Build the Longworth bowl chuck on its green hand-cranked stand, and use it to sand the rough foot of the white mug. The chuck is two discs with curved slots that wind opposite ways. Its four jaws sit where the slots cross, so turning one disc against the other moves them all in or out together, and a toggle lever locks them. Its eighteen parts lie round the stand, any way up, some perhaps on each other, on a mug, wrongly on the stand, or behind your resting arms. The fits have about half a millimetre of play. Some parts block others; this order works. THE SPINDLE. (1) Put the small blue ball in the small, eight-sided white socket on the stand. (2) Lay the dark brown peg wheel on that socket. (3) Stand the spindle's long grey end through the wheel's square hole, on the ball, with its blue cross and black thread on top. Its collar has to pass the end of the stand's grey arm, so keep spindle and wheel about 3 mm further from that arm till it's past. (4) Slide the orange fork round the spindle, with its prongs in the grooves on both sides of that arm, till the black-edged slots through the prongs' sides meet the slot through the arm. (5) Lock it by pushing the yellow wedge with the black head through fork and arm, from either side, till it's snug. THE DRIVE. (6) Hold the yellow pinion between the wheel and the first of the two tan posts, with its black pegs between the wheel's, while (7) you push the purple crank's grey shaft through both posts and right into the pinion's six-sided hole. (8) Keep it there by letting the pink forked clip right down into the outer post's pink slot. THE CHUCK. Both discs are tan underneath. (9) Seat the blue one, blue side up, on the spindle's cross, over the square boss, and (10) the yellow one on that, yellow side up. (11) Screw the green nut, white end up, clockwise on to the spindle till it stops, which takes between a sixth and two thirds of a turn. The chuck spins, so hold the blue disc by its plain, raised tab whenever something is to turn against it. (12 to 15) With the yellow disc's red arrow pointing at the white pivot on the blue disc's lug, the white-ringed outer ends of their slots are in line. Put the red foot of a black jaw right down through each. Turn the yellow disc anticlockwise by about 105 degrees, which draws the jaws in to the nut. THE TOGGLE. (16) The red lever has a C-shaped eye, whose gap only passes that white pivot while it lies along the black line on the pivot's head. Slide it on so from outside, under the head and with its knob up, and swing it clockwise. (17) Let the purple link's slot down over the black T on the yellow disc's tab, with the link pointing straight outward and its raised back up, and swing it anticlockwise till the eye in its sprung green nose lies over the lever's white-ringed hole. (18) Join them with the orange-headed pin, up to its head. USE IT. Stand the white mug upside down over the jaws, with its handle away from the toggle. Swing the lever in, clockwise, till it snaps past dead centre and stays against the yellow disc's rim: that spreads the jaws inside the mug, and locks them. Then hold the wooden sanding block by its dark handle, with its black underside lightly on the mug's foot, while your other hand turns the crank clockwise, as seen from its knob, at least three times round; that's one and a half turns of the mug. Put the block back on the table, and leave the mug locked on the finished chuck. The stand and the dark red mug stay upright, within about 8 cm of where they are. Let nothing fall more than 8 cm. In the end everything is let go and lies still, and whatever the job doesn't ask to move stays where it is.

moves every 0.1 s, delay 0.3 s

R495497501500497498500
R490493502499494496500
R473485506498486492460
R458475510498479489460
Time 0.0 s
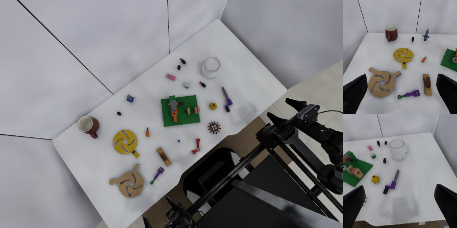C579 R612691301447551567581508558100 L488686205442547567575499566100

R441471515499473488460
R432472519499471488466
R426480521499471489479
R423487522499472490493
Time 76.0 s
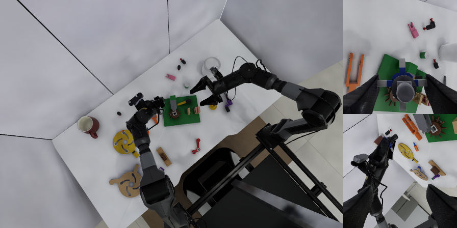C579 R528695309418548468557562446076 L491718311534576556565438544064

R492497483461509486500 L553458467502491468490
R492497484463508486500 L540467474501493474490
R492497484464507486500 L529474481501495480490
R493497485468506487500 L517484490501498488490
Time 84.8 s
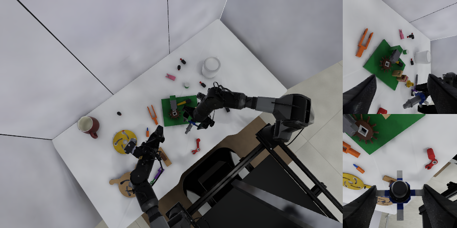C579 R526715287476595480590514458064 L486699275520558579547424544073

R482503532539482497490 L499501499
R477499530539482499490
R472498524538480499490
R468498520537479499490
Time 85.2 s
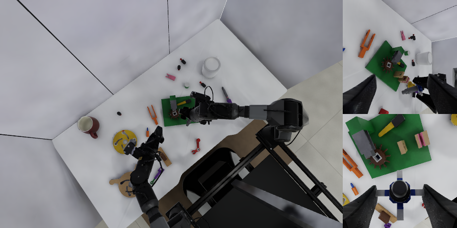C579 R524719297484597516597519485064 L485700275518559579547424545073

R468506512534478497490
R469514507532478496490
R474519502526481495490
R478522499521483495490
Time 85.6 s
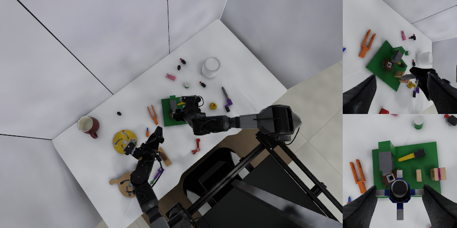C579 R516721303479586547598516515063 L485700275518559579547424545073

R485520502515487496490
R490517506511490497490
R494512509507494498490
R496508510504496499490
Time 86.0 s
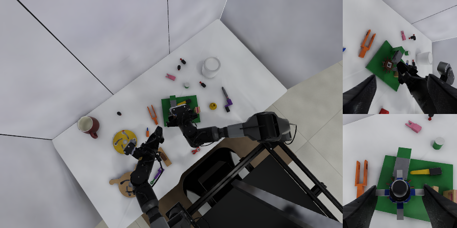C579 R508728303473574561593505536063 L485700275518559579547424545073

R498504508503498500490
R499502507
R500501506
R500501505
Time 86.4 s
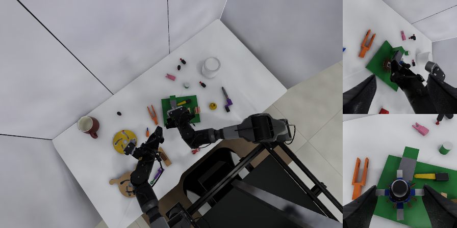C579 R507731304470573562591502541063 L485700275518559579547424545073

R500500505
R501500505
R501500505
R501500503
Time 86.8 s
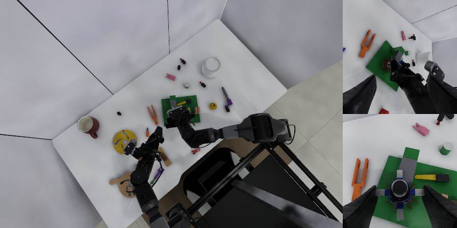C579 R507732304470572563591502541063 L485700275518559579547424545073

hold
hold
hold
R499501499500500499490
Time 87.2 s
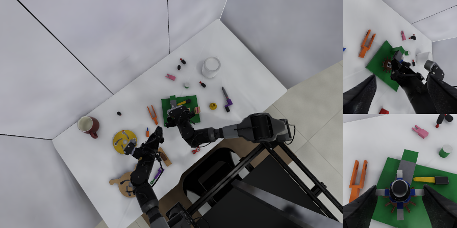C579 R507732305470571564591501541063 L485700275518559579547424545073

R499501499501500499490
R499502499502499498490
R498502498502500498490
R498501498
R499501499
R499500500
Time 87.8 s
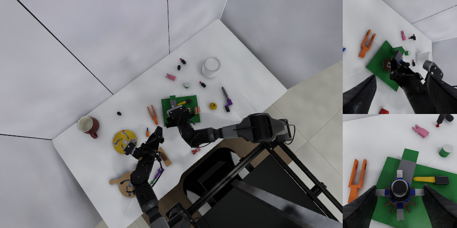C579 R507733305471571564591500542063 L485700275518559579547424545073

R499500500
R500500500
R500501500
R500502501499500500490
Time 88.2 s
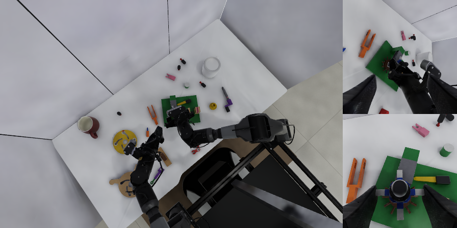C579 R506734305471571564591499542063 L485700275518559579547424545073

R500503501498500501490
R500503500
R500503501497500501490
hold
hold
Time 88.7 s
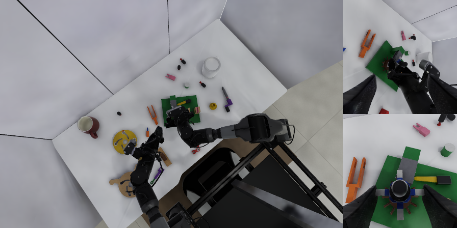C579 R506735306471572563591500542063 L485700275518559579547424545073

hold
hold
hold
hold
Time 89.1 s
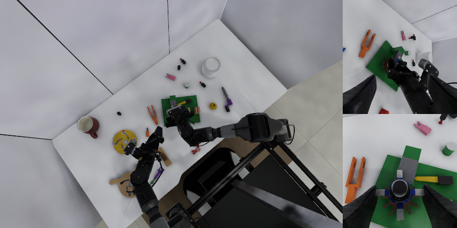C579 R506736306470572563591501542063 L485700275518559579547424545073

hold
hold
hold
hold
hold
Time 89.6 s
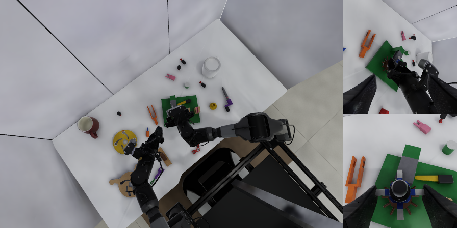C579 R506736306470573562591501542063 L485700275518559579547424545073

hold
hold
R500501499
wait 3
R500501500
R500502501
R500502502
R500502503
R500503503
R500504502
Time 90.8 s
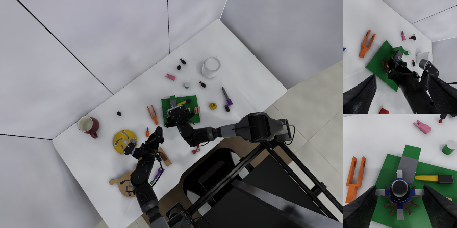C579 R506736306470573562591501542064 L485700275518559579547424545073

R499506502
R499508502
R499509502
R500510502
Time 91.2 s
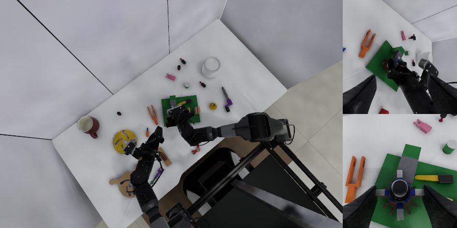C579 R506736306470573562591502542064 L485700275518559579547424545073

R500510501
R500509501
R500508501
R500508501
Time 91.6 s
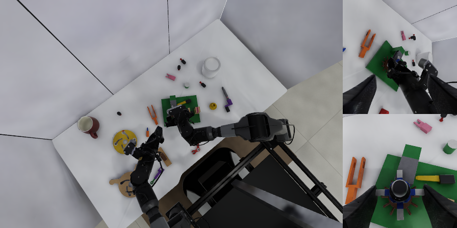C579 R506736306470573562591503542064 L485700275518559579547424545073

R500508501
R500508501
R501508500
R500506500
R500506500
R501505500
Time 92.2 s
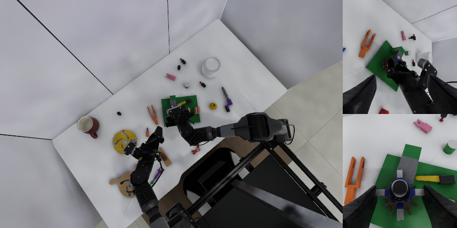C579 R506737306470572562591502542064 L485700275518559579547424545073

R502504500501500499490
R502504499502501499490
R502504499
R502505500
R502506500
R502504500
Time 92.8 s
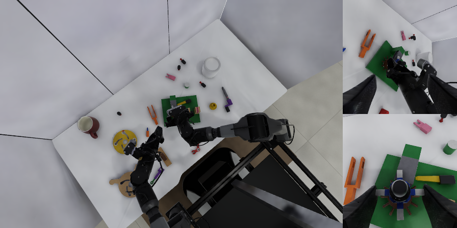C579 R506737306470572563591502542064 L485700275518559579547424545073

R502504500
R502503500
R502503500
R502503500
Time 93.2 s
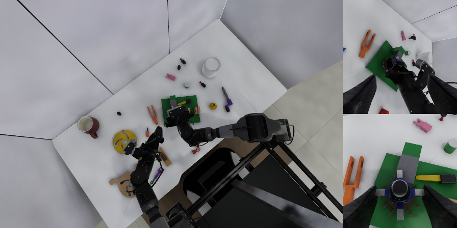C579 R506738306470572563591502541064 L485700275518559579547424545073

R502503500
R502503500
R502503500
R502503500
R502503500
R501503500
R501502500
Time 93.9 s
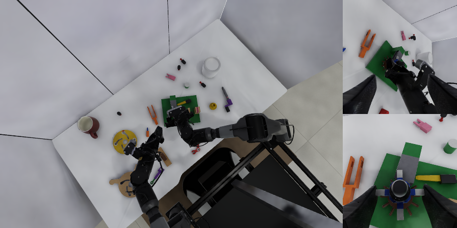C579 R506738306470571564591501541064 L485700275518559579547424545073

R501502500
hold
R501501500
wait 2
R500500501
hold
R500499501
R500499500500500501520
R500500500500500501520
R500499500500500501513
R497492500
R495489500
R496490500
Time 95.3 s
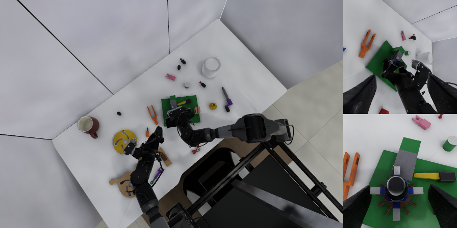C579 R508741306472572564591499541082 L485700275518559579547424545073

R496491500
R497492500
R498495500
R499497500
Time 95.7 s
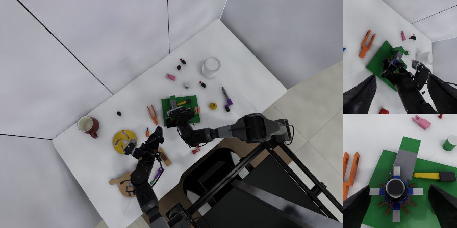C579 R507740306471571564591500541082 L485700275518559579547424545073

R499499500
hold
hold
R500498498 L497508500497499501500
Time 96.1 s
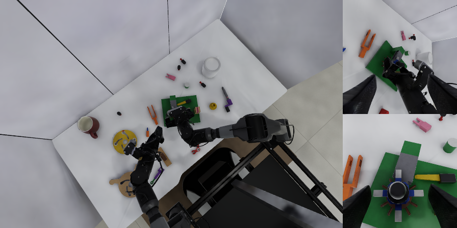C579 R507739306470571564591501542082 L485700275517559579548425546073

R502495496 L495516501495498503500
R505489490 L489537501489496509460
R508484485 L485557500483495514460
R512482481499500498500 L482572499480495520470
R516484481498501498500 L479577498480496525489
R518485490495501499500 L481572501483500531500
R520487498493501500500 L483565504486503535500
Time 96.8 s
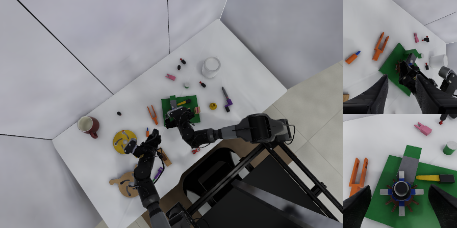C579 R507733303467570563591504542082 L481714275506571570554438557032

R524483507488501504500 L493552511493509537500
R526479513484501508500 L500543517498514538500
R533471518480502514500 L515530524505519533500
R539465518477502519500 L526521527509522529500
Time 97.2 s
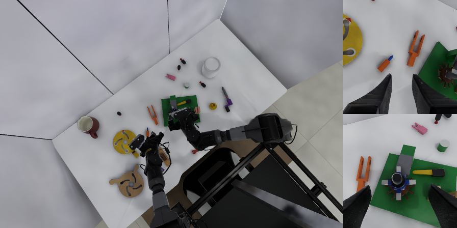C579 R512726301466573559591510541082 L476736275480580557571472564029

R542462515478501523500 L528512523510519520500
R542461511480501526500 L525507518509515513500
R532471506486501521500 L516504510505509506500
R523480502490501515500 L509503505503504503500
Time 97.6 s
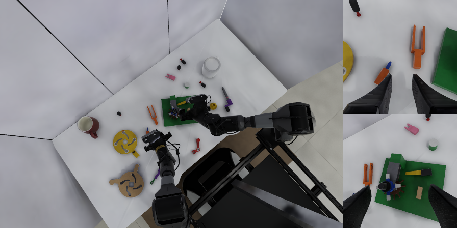C579 R526712309449576541586541531082 L483745282468566568590498544029

R511492499495500508500 L505503502
R505499498497499503500 L504503501
R502503498 L503504500
R501504498 L503504500
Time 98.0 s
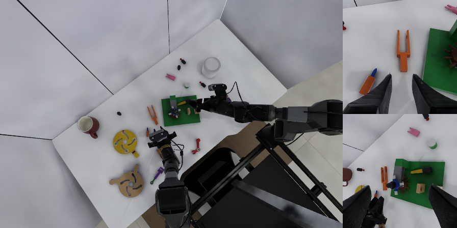C579 R533704311438570535578557524082 L485745284469562572592500540029

R501504498 L503503500
R501504498 L502502500
R501503499
R500502499
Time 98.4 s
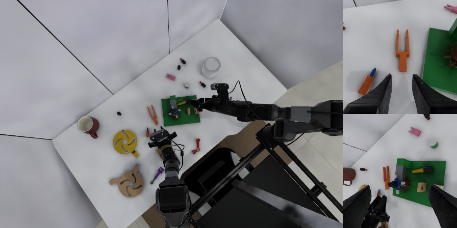C579 R533704310437570534578558524082 L485746284469562572592500540029

hold
hold
hold
L498504505
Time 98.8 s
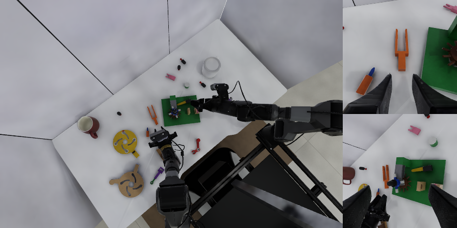C579 R533705310437570534578558524082 L486746284469562572592500539029

L496507510
L494509515
L492507517
L492506516
L492505513
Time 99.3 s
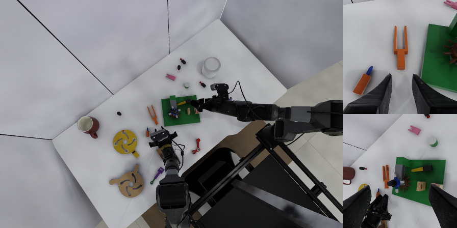C579 R533705310437570534578558524082 L486749285470563572592501538029

L493503512
L494502510
L494502510
L494502510
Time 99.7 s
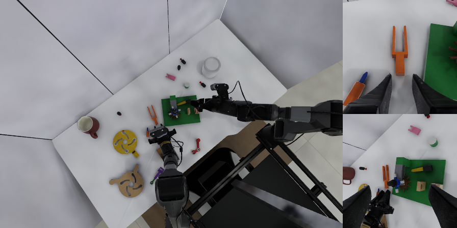C579 R533705310437570534578558524082 L484752289470563572592501538029

L494502510
L495500507
L496499505
L496498504
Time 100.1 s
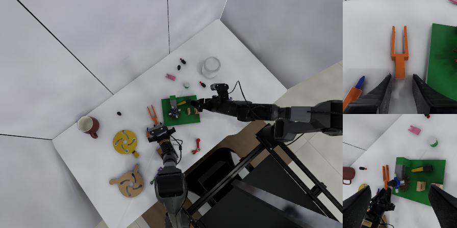C579 R533705310437570534578558524082 L484753291470563572592501538029

L496497504
L496497504
L496497504
L497498503
L499499501
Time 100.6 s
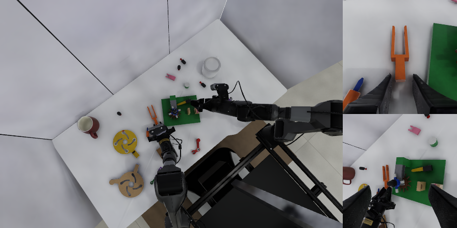C579 R533705310437570534578558524082 L483754292470563572592501538029

hold
hold
hold
L500500500499501500478
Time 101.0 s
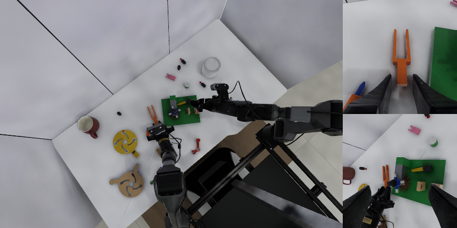C579 R533705310437570534578558524082 L482753292469562572592500539029

L500500500499501500478
L501500500499500500491
L501500500500500500495
L500500499500500500494
L500500499500500500494
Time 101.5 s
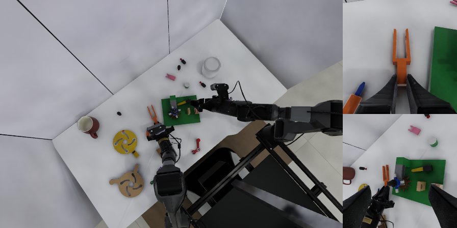C579 R533705310437570534578558524082 L482753293470562572592500539013

hold
hold
hold
hold
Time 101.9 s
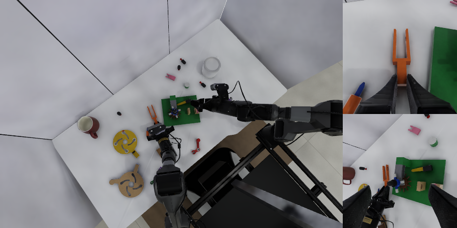C579 R533705310437570534578558524082 L482753293470562572592500539013

R497508495497499502500 L500496499
R493515489493498504500 L500492499
R487531477484497508500 L501483498
R482542467476497512500 L501475497
R483546464469500517500 L502473491
R486543466466504520500 L502475485500499500490
R493533477466510523500 L504476473500498500490
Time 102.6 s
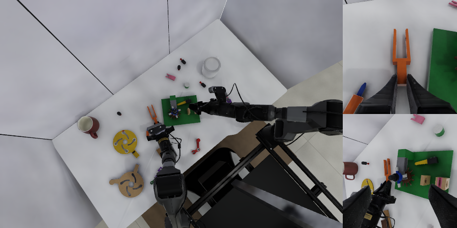C579 R530713304431569522573566519082 L482749292470563572592500539013

R498525486468514525500 L506475464500497500490
R506515500472518525500 L508474451502496499490
R511508510476520524500 L509473442503495497490
R512501515483518519500 L517479441505497494490
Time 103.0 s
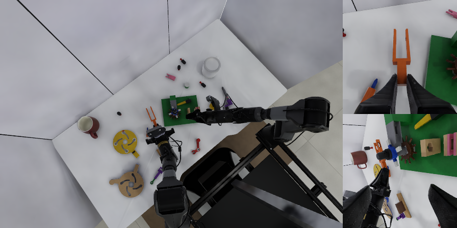C579 R527728293418557503556581485082 L483741285468563571591500541013

R511498515489514515500 L523484446507499492490
R507497511494509509500 L537495470505507495490
R504498507498505504500 L548502491504516499490
R502499504 L550507511502521504490
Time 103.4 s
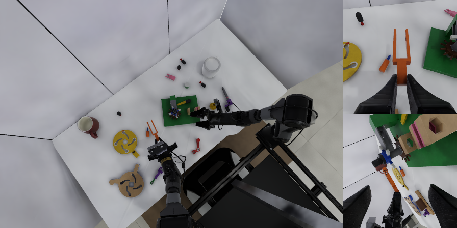C579 R530731295409540509533585458082 L488735265469563571589494544013

R502500503 L547511519500522506490
R502500502 L537512521499518506490
R502500501 L530508523500514506490
L519504526502510505490
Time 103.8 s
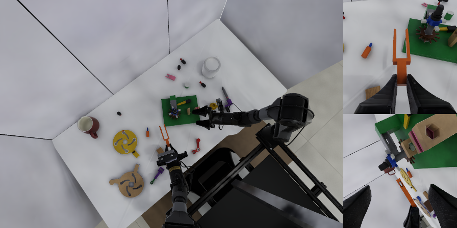C579 R531730296408536511528585455082 L503737263483563576596494527013

L511501529502506504490
L504498526502504502490
L502498521502502501490
L501500511
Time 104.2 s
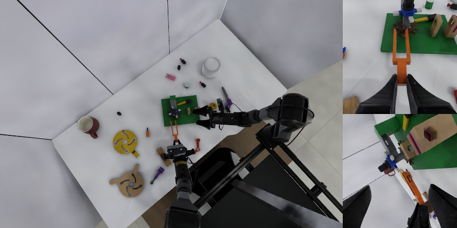C579 R531730297408537512528584454082 L510740270489563576599499515013

L501501506
L501501504
L501501503
L501500503
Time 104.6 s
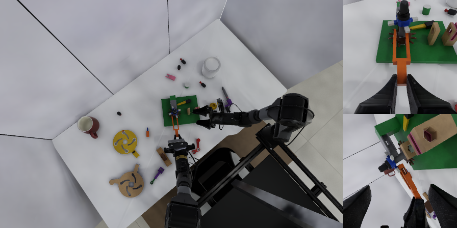C579 R532730297408537512528585455082 L510740275489562578599499514013

L501500503
L501500502
hold
hold
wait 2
